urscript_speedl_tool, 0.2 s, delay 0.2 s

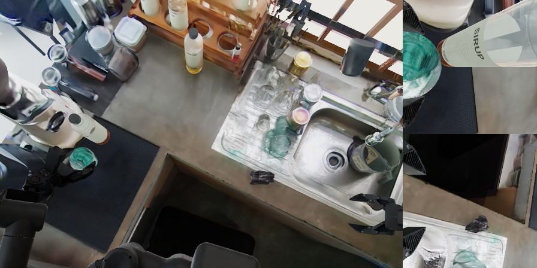R 494 1062 -33, -70 71 10, 15 1 99, 74. L -414 1136 152, 33 79 52, 85 0 -53, 85. Camera 1253, 0 98 20, 100 0 0

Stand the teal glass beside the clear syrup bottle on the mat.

speedl(in_tool([0.000, 0.000, 0.000, 0.00, 0.00, 0.00]), a=5) # right
rq_move(76) # right
speedl(in_tool([-0.043, 0.005, 0.055, 0.00, 0.00, 0.00]), a=5) # left
rq_move(151) # left
